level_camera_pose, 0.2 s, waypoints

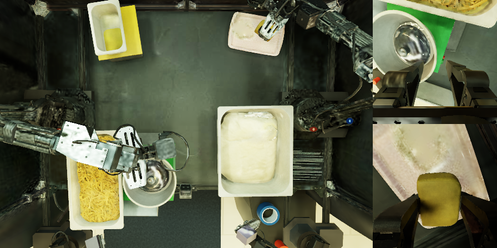R 304 807 326, -9 100 4, 59 2 81, 46. L -136 601 -126, 5 98 -20, -25 21 95, 37. Camera 871, 0 100 -5, 100 0 0
R576702332491600504559502581046 L466650219505598480475521595037

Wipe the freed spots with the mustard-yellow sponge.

R576701332491599505559502581000 L466650218505598480475521595038
